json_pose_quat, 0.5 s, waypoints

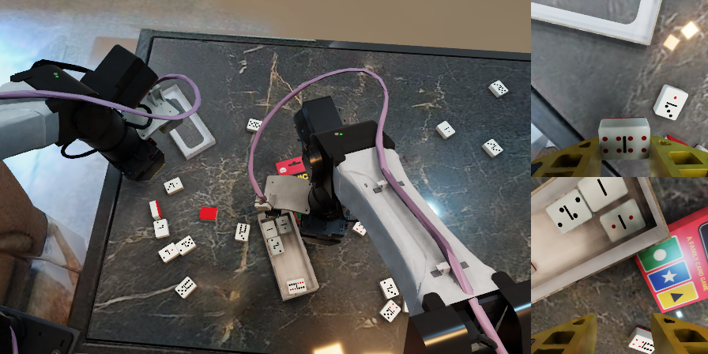R 304 -113 66, -4 2 -100, 99 11 -4, 35. L 324 196 73, 17 -7 -98, -43 -90 -1, 29. Camera 96 -82 729, 36 10 -93, 28 -96 0
{"right": {"position": [0.304, -0.113, 0.066], "rotation": [0.022, -0.665, -0.746, 0.008], "gripper": 0.035}, "left": {"position": [0.324, 0.196, 0.073], "rotation": [0.015, 0.971, -0.221, 0.089], "gripper": 0.029}}

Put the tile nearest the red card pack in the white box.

{"right": {"position": [0.392, -0.213, 0.090], "rotation": [-0.054, -0.941, -0.332, -0.036], "gripper": 0.034}, "left": {"position": [0.287, 0.036, 0.094], "rotation": [0.039, 0.905, -0.416, 0.081], "gripper": 0.024}}
